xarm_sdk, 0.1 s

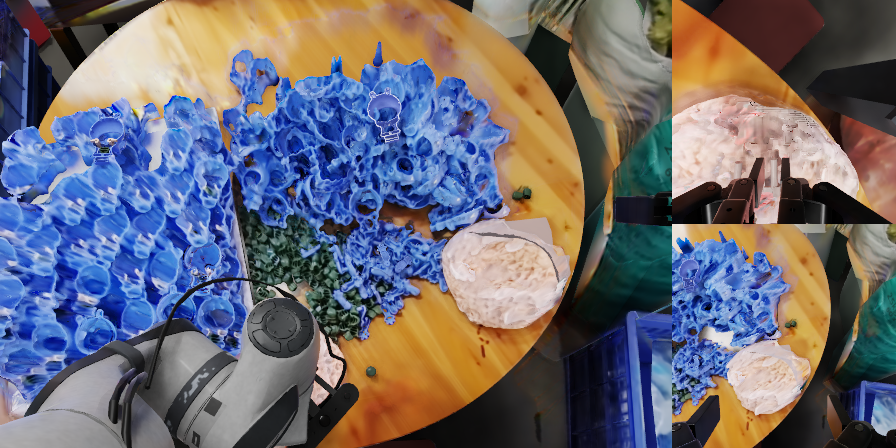R 353 -360 410, 48 2 -88, 0 -100 -2, 88. L 199 99 75, -9 9 -99, -70 71 13, 17. Camera 73 18 965, 44 -2 -90, -4 -100 0
right.set_servo_cartesian([353.2, -359.8, 409.6, -178.9, -28.8, -0.4])
right.set_gripper_position(850)
left.set_servo_cartesian([198.6, 98.8, 74.6, 172.6, 0.1, -135.4])
left.set_gripper_position(166)

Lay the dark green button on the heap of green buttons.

left.set_servo_cartesian([202.4, 86.6, 94.3, 172.6, 0.2, -135.4])
left.set_gripper_position(158)
